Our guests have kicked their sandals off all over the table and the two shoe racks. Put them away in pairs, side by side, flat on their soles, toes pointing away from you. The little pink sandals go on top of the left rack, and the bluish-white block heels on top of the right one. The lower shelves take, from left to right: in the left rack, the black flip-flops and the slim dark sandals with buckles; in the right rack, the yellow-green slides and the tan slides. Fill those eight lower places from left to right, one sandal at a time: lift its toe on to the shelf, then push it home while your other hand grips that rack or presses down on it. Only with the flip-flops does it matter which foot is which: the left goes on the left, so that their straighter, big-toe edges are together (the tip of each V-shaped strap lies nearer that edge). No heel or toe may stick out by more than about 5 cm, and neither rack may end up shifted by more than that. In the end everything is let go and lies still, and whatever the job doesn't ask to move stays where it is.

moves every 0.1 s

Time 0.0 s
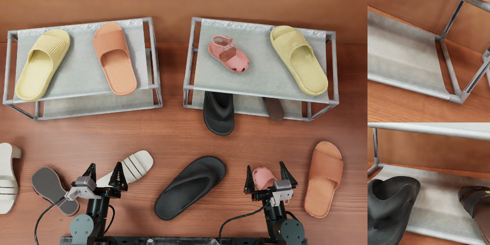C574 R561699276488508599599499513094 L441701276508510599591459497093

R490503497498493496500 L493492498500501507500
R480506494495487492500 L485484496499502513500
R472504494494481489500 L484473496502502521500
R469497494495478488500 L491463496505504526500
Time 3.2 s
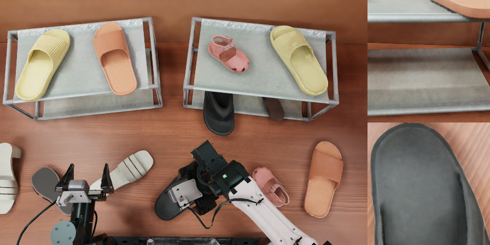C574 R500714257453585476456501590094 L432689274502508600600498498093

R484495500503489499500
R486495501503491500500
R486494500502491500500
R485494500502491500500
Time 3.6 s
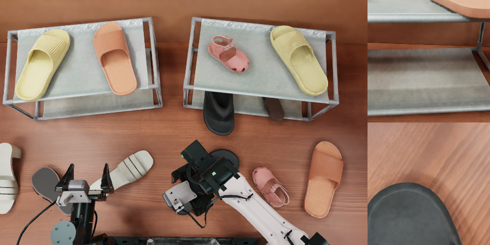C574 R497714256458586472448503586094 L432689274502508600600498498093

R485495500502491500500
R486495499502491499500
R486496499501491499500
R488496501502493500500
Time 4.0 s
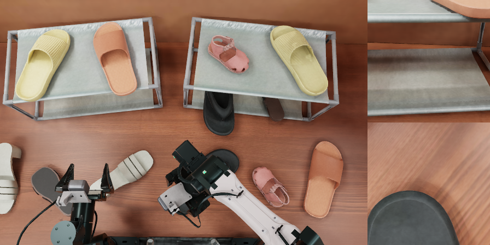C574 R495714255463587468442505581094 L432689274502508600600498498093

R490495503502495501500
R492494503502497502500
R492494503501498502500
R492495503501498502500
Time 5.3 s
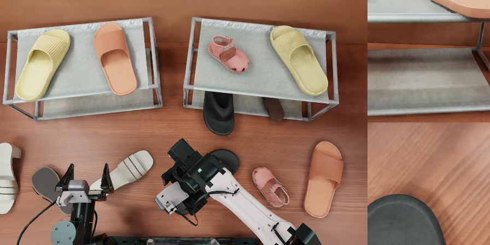C574 R492713256463588469439502579094 L432689274502508600600498498093

R494524484
R496534476498499499500
R501540473496500497500
R502539476496501497500
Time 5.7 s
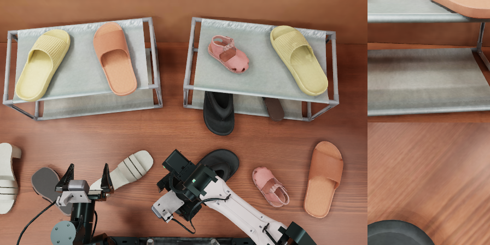C574 R488722251462587469435499576094 L432689274502508600600498498093

R504538478496502496500
R506530482496502495500
R507527485496503496500
R507525489497502497500
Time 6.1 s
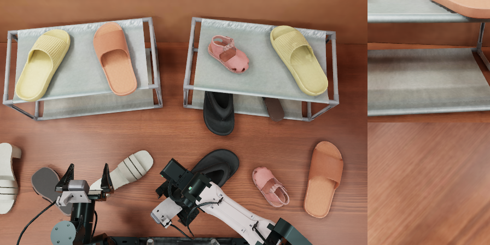C574 R487730247462587468435499576094 L432689274502508600600498498093

R508525489497502496500
R508521490497502496500
R508518492497502496500
R509517493497502497500
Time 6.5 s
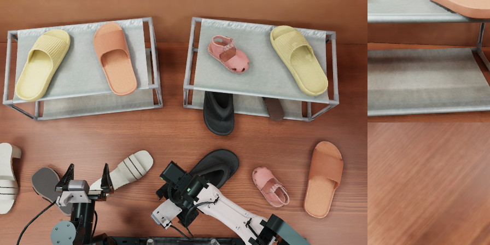C574 R487734245463587468434500575094 L432689274502508600600498498093

R509517494498502497500
R509517494498501497500
R509517494497501497500
R509516494497501497500
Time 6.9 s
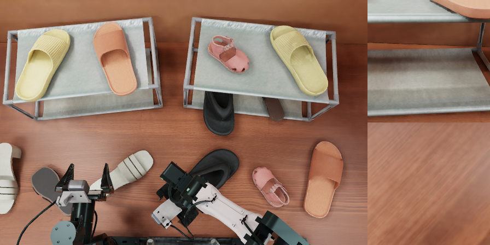C574 R487738245463587467434501575094 L432689274502508600600498498093

R509513494498501497500
R509509494498501498500
R509508494498501498500
R508508494498501498500
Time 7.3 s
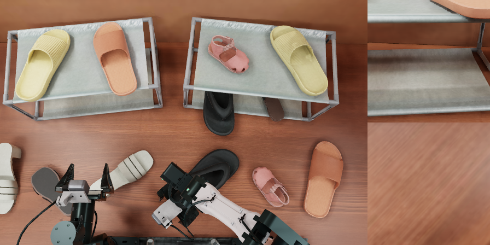C574 R488739245464587467434502575094 L432689274502508600600498498093

R508507495
R506505496
R504503498
hold
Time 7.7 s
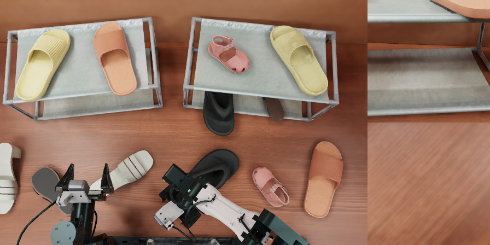C574 R490740243465587466434504575094 L432689274502508600600498498093

hold
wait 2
R503500504
R506501507
R509501509
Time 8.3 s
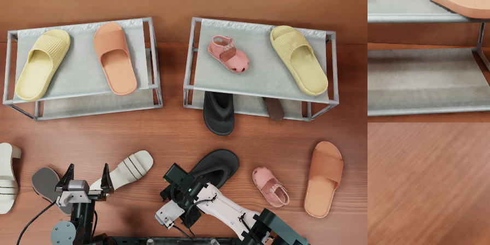C574 R490740244464587466436504576094 L432689274502508600600498498093

R512502510
R512502509
R512502508
R511502506
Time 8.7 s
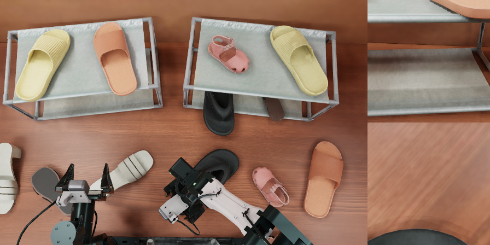C574 R493741248464587467437503577094 L432689274502508600600498498093

R510502506
R507502503
R504502501
R503502499
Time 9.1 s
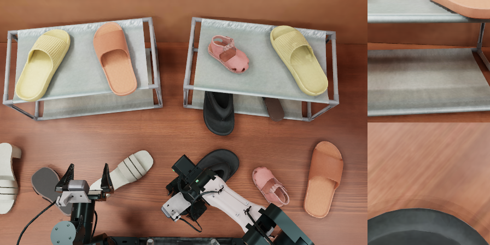C574 R494741249464587467436502577094 L432689274502508600600498498093

R503502499
R500501497500498499470
R497501494500499499470
R497500495500499499477
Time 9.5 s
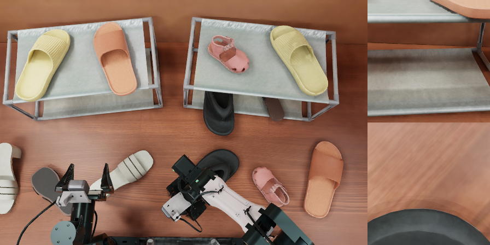C574 R495741249464587467436503576088 L432689274502508600600498498093

R498500496500499499477
R499496496500499499477
R498491496
R498483497
R497476498
R493467502
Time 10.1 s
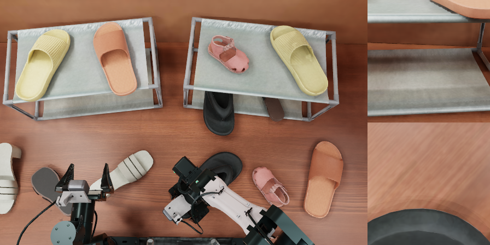C574 R497739246468587462435509576088 L432689274502508600600498498093

R488460507505500504490
R486466509506500505490
R487476509506500505490
R490484507504500504490
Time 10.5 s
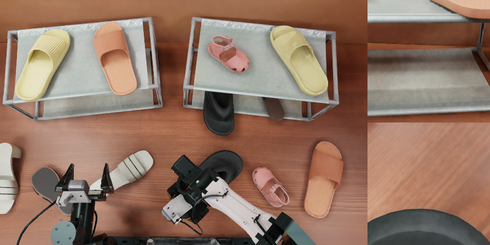C574 R496733246467587463435508576088 L432689274502508600600498498093

R491486506504500503490
R491486506504500503490
R491485506504500503490
R492487506504500503490
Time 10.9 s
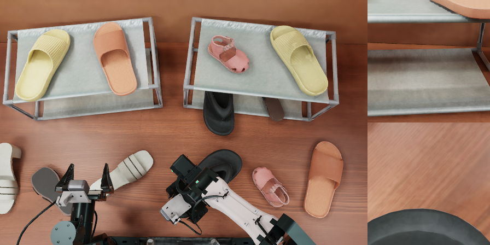C574 R495731247466587465435505576088 L432689274502508600600498498093

R495492504503500502490
R499497502
hold
hold
R495501505501507499490
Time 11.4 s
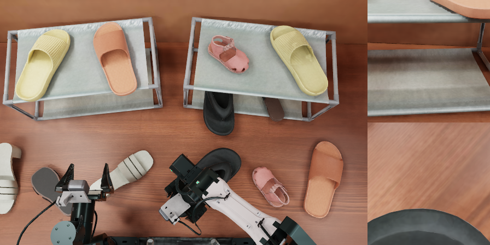C574 R494730248465587466436504577088 L432689274502508600600498498093

R490501509502514498490
R487502512501521497490
R487504513499525497490
R491506512498527496490
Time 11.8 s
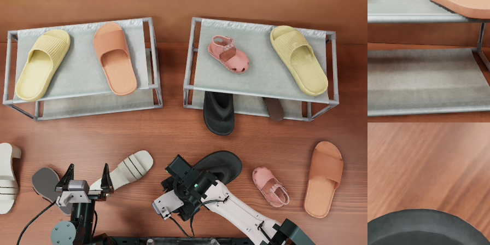C574 R489729253459588476451501587088 L432689274502508600600498498093

R495508510497527496490
R501512508496527497490
R507516507495528498490
R511523502495521497490
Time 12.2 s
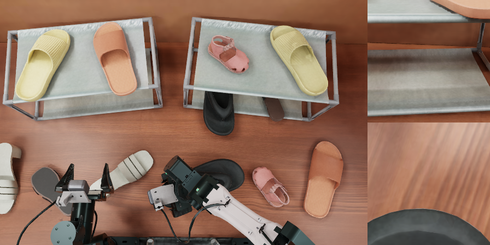C574 R486730257452587487474500597088 L432689274502508600600498498093

R512526499495515497490
R511523498496509497490
R510523497496505496490
R510524497497503496490
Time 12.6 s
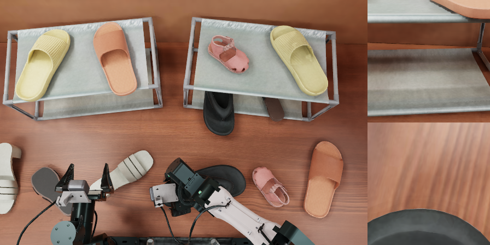C574 R486732258450586491483500599088 L432689274502508600600498498093

R510526496497502496490
R512528494496501495490
R512528494496501495490
R512528495497501495490
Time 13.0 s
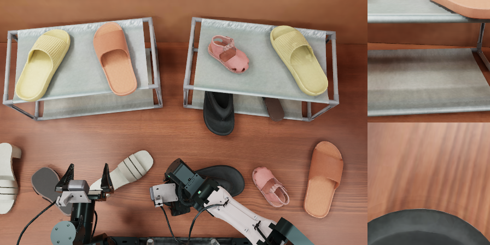C574 R486735258449586492484500599088 L432689274502508600600498498093

R512528494497501495490
R512525494496501495490
R512522494496501495490
R512520494497501495490
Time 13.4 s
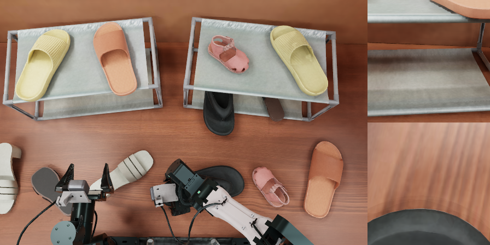C574 R486737258450586492484500599088 L432689274502508600600498498093

R511519495497501495490
R512519494497501495490
R511518494497501495490
R510515495497501496490
R506508499
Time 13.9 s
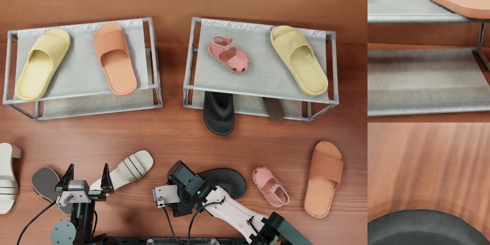C574 R488741256453588490484503599088 L432689274502508600600498498093

R503504500
R502504499
R502503498
R502503499
R502503499
R501503498
R501503499
R502503499
R502503499
R502503499
R502503499499500499514
R502503498499500499506
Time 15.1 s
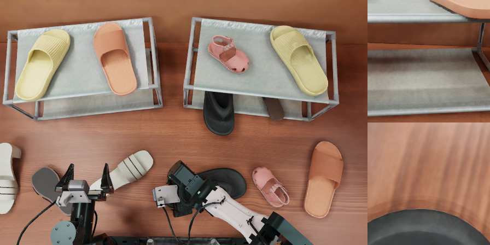C574 R488741256453588490484503599090 L432689274502508600600498498093

R501503499499499499505
hold
R500498500
R500498500
R494492499
R489487498
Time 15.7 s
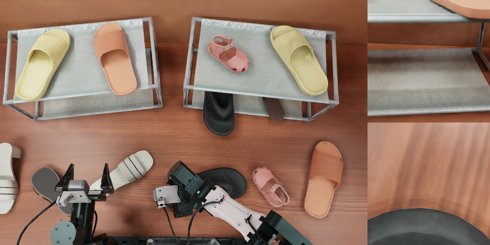C574 R489742256454588488484505599092 L432689274502508600600498498093

R483477499 L510506497497506503500
R476468502502501503500 L521511494494512506500
R473460503504501505500 L529513492492517509500
R473454505505501506500 L535510491493521511500
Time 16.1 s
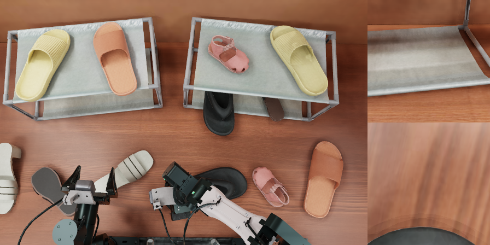C574 R487739253459590485484509598092 L437694273511517598599501489093

R478458509506503510500 L536509490493523512500
R482464513508506513500 L535509489493524512500
R488473515508508515500 L533509490492524512500
R496482514506509514500 L533512491490525511500
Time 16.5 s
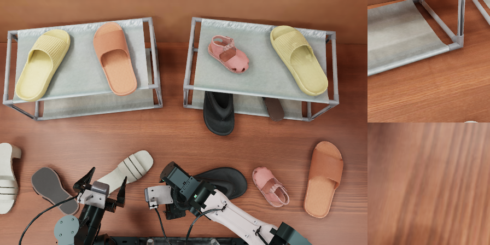C574 R483731256448585493488501599092 L446698269529529591594508468093

R502488514504510512500 L531513492489526510500
R503487516504510512500 L529512492490526509500
R501484519504510512460 L528510492491527508500
R500481520504510513460 L529510491491527507500
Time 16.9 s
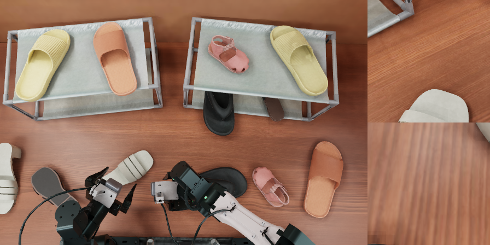C574 R485731262440580503498495600062 L453703268545545577583509446093

R500480524504511513474 L529510490492528507500
R500479525504512513492 L528510489493528506500
R499478528504513513500 L526510487493528506500
R499477530504514513500 L526510486494528505500
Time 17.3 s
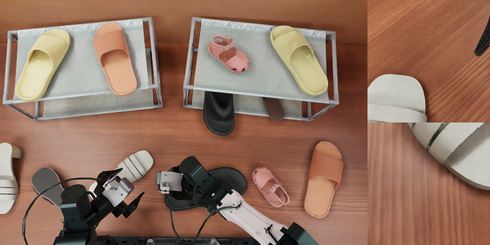C574 R486729271433572515512491599046 L460707265559557557566506425093

R499476532503514512500 L526509485495529505500
R500477533503515511500 L525510483496529504500
R499479535503515511500 L525510481496528504500
R498481536502516510500 L525510480496528503500
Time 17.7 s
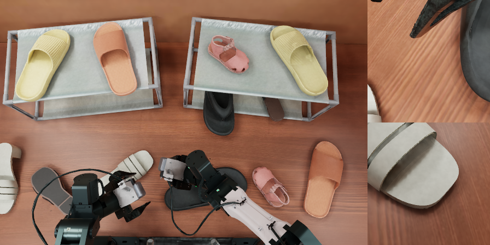C574 R486724281428563528527489596046 L467712260567566533543501410093

R499484536501516509500 L524510480496528503500
R498482538502516509500 L523510480496528502500
R496476542503516510500 L516505486498520500500
R495473544504516510500 L510500492501512499500
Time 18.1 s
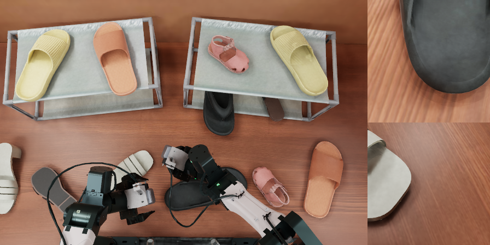C574 R487723290429559538541491591046 L473716255569571513522496402093

R494471545505516511500 L506497496502506498500
R495472545505516511500 L505496497501504497500
R495473545504517510500 L504496497500503497500
R496472544504517510500 L504496497500503497500
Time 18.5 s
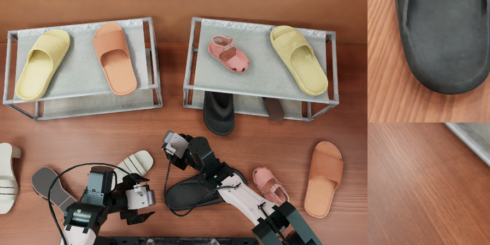C574 R487720301431553549554493584046 L473716255570570512519498402093

R496470545505517511500 L504497497500503497500
R497470546505517511500 L503498498
R497472546505518511500 L502499499
R497472545505518511500
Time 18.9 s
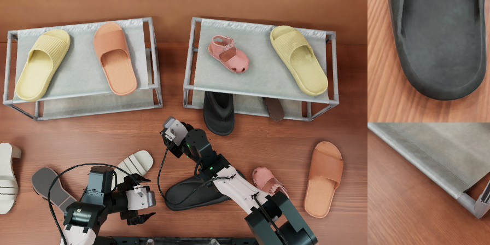C574 R486717312435547560566495575046 L474715255572569510517498401093

R497475533504514509500
R498475532504513509500
R497474532505513509500
R496474532505513509500
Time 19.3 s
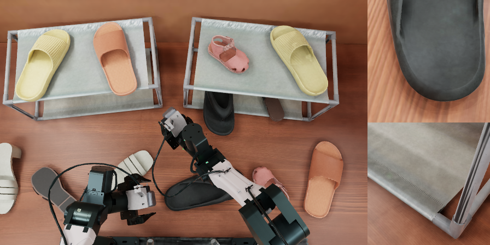C574 R485716319440543567574498567046 L474715254572569510516497401093

R498477525504510508500
R497477522505510507500
R496477521505509507500
R495478521505509507500
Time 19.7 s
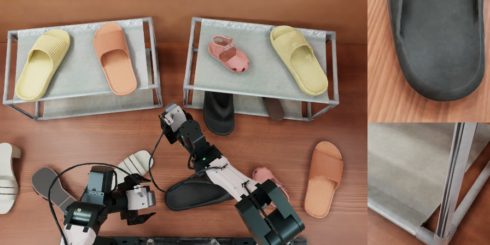C574 R486715323444541572579500561046 L474715254572569510516497401093

R495478520505508507500
R495478519505508507500
R494478519505507507500
R494477518505507507500
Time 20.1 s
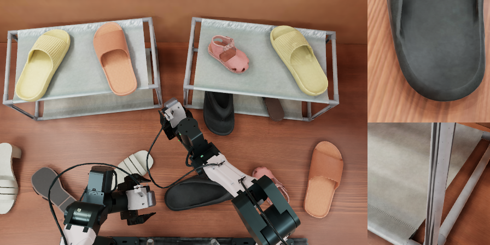C574 R486715327447539576582502557046 L474715254572569510516497401093

R495478515505506506500
R495478511505504505500
R495478509505503505500
R494478509505503505500
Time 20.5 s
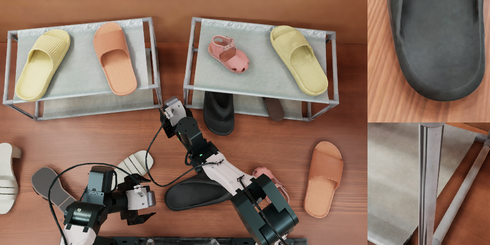C574 R486715328449538577584502555046 L474715254572569510516497401093

R494478508505502505500
R494479508505502504500
R495483506503501503500
R496489503502501502500
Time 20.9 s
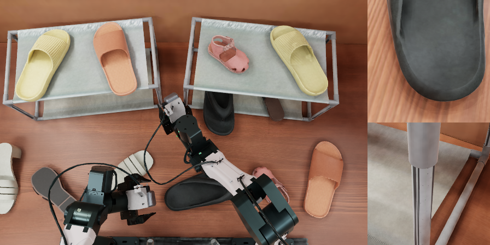C574 R485711331449534579585503553046 L474715254572569510516497401093

R497494500
R498497499
R499498499
R500498500
R500498500
R499498500
R499498500
R500498500
R500498500
R500498500
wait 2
L506514497500498501500
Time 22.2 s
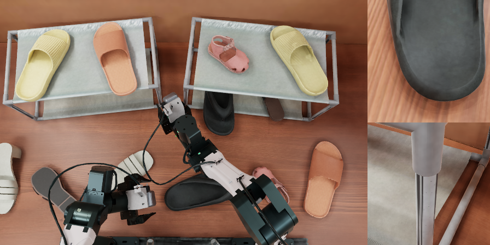C574 R485710331449534579585503553046 L474715255572568511516499401093

L512527494
L513537487496496501500
L510540484492494501500
L507536487493494501500
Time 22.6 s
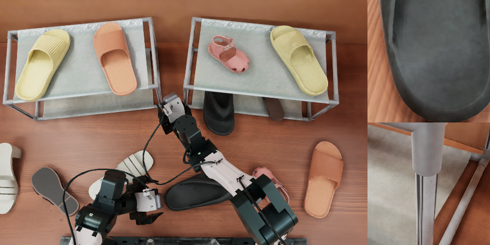C574 R485710331449534579585503553046 L480723254573567514516503401093

L505533489493494502500
L503530489493495502500
L502527490494495502500
L500523490494496502500
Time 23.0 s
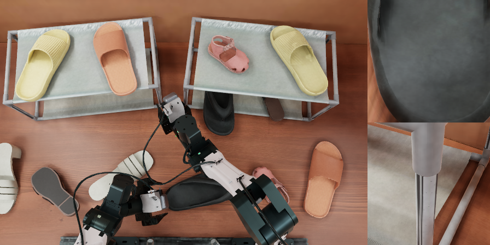C574 R485710331449534579585503553046 L482730253572568515520501402093

L499520492495497502500
L499518493496497502500
L499518492496498502500
L498518491496498502500
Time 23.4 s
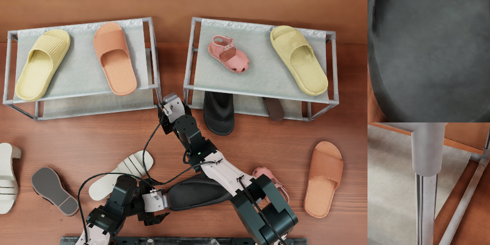C574 R485710331449534579585503553046 L483733253572568515521500402093

L498519491497498502500
L498516492497498501500
L497514491496498502500
L497511492497499502500
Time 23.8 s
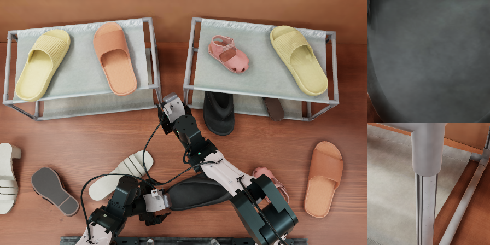C574 R485710331449534579585503553046 L483735253571568516523499403093

L497509492
L497509492
L497508492
L498506494
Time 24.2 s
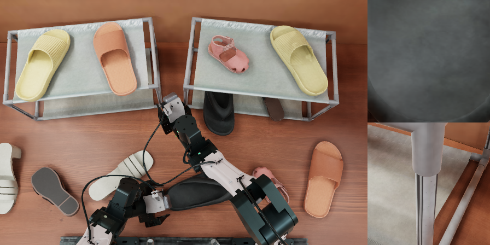C574 R485710331449534579585503553046 L483737252570569515523498403093

L499503497
hold
hold
hold
